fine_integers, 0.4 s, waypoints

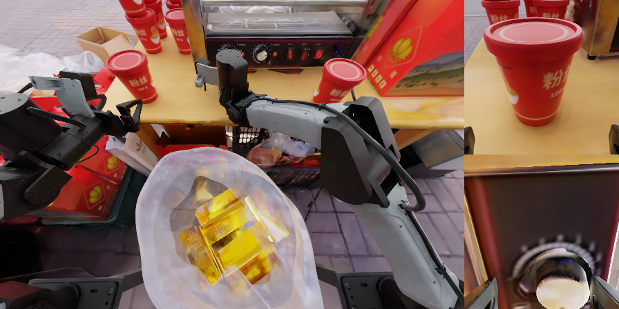R 622 -1 60, 100 1 -1, 1 -3 100, 65. L 419 275 72, 97 -18 -16, -18 -98 1, 98. Camera 109 -1 344, 49 -1 -87, -2 -100 1
62198,-82,6036,12390,12115,12364,6547,41919,27473,7217,22968,-2068,19443,9772

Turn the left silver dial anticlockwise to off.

57826,-89,6982,14672,10487,14579,6557,41920,27465,7235,22916,-2068,19497,9820
